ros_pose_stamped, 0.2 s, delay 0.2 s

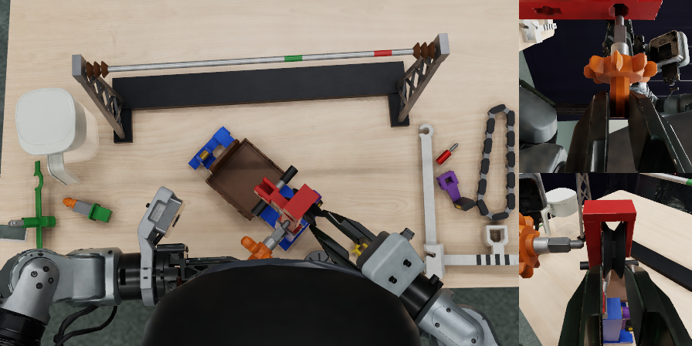R 170 -49 196, 63 73 -26, 75 -66 -3, 14. L 120 33 200, 7 -100 -1, -1 -1 100, 13. Camera 109 20 821, 18 0 -98, 2 -100 0
right_pose: {position: {x: 0.1697, y: -0.0489, z: 0.1963}, orientation: {x: -0.726, y: -0.318, z: -0.551, w: 0.260}}
right_gripper: {position: 0.0139}
left_pose: {position: {x: 0.1202, y: 0.0332, z: 0.2002}, orientation: {x: 0.710, y: 0.021, z: 0.028, w: 0.703}}
left_gripper: {position: 0.0129}

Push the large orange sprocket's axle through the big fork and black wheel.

right_pose: {position: {x: 0.1728, y: -0.0450, z: 0.2009}, orientation: {x: -0.721, y: -0.320, z: -0.557, w: 0.257}}
right_gripper: {position: 0.0000}
left_pose: {position: {x: 0.1224, y: 0.0344, z: 0.2000}, orientation: {x: 0.708, y: 0.021, z: 0.015, w: 0.706}}
left_gripper: {position: 0.0000}
